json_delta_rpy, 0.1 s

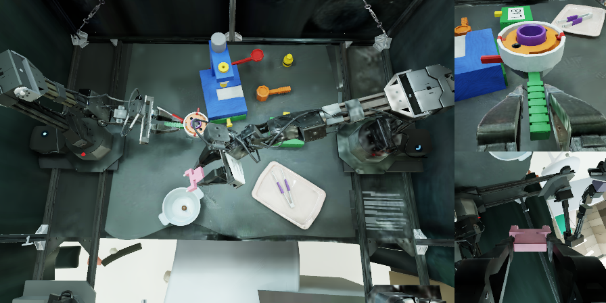R -159 83 271, -37 81 -46, -91 -22 34, 38. L 35 176 104, -5 -97 -25, -100 5 0, 16. Camera -300 20 983, 27 -1 -96, 1 -100 1

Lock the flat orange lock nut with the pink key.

{"right": {"position": {"x": 4.2, "y": -0.7, "z": -4.3}, "rotation": {"roll": 1.2, "pitch": 1.1, "yaw": -2.6}, "grip": 0.00}, "left": {"position": {"x": 12.1, "y": 7.9, "z": 0.2}, "rotation": {"roll": -0.1, "pitch": 0.0, "yaw": 1.8}, "grip": 0.00}}
